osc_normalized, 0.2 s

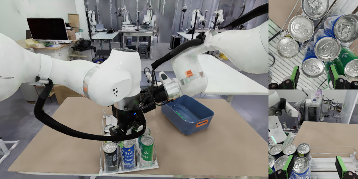R 401 48 214, -14 93 -35, 99 14 -1, 81. L 254 53 154, 1 1 -100, 73 -68 0, 60. Camera -152 17 590, 88 2 -47, 3 -100 0

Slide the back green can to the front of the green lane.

[0.050, -0.189, 0.047, -0.073, 0.078, -0.075, -0.61, 0.009, -0.015, 0.063, 0.000, 0.004, 0.000, -0.51]
